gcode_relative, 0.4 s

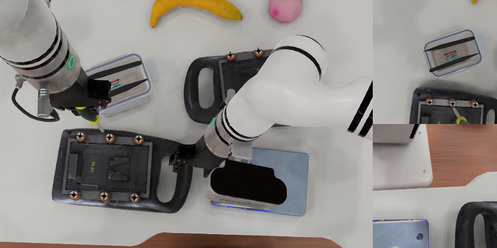R 263 47 89, -14 35 -92, 10 93 34, 50. L 314 184 264, 1 5 -100, 6 -100 -5, 20. Camera 139 9 800, 27 7 -96, 2 -100 -7

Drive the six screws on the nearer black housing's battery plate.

T1 G91 G1 X-2.8 Y8.9 Z-22.8 A0.0 B0.0 C0.0 S49.6
T2 G91 G1 X1.4 Y-1.0 Z-0.2 A-1.0 B-2.3 C38.3 S0.0
